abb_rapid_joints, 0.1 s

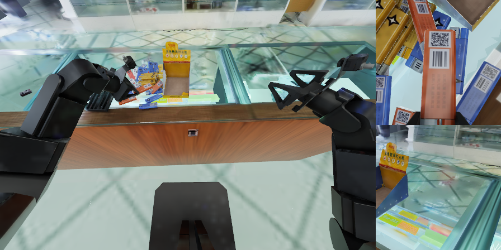R joints 2 31 -16 -118 -51 25 38, 511 -261 197, 85 52 -8, 53 -85 0, 99. L joints 27 -39 -18 100 46 -30 -74, 580 238 89, 49 -34 -81, -75 -64 -19, 24. Torso joints 13. Base. Camera 221 28 438, 50 -1 -87, -1 -100 0
T_ROB_R: MoveAbsJ [2.2,30.8,-15.5,-118.2,-51.0,24.9,37.9], vmax, fine, tool0;
T_ROB_R: g_MoveTo 99.3;
T_ROB_L: MoveAbsJ [27.1,-39.2,-18.4,99.5,46.4,-29.7,-73.9], vmax, fine, tool0;
T_ROB_L: g_MoveTo 24.3;
Set_torso [13.4];
Set_base [0.0,0.0,0.0];

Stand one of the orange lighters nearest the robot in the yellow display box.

T_ROB_R: g_MoveTo 99.2;
T_ROB_L: MoveAbsJ [35.4,-39.1,-27.2,99.7,43.2,-36.2,-75.7], vmax, fine, tool0;
T_ROB_L: g_MoveTo 13.4;
Set_base [-0.1,0.1,0.0];
